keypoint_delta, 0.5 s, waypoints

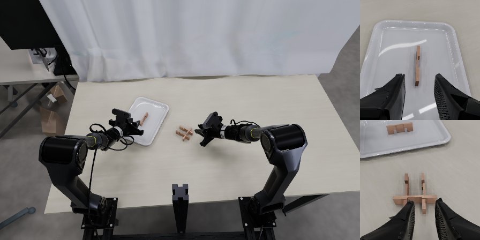R 80 839 501, -70 56 45, 55 2 84, 22. L -218 835 539, 33 57 75, 92 -3 -38, 33. Camera 928, -1 84 55, 100 1 0

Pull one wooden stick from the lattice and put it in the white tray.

R500500500497500496502501503 L499499499503503497495502501
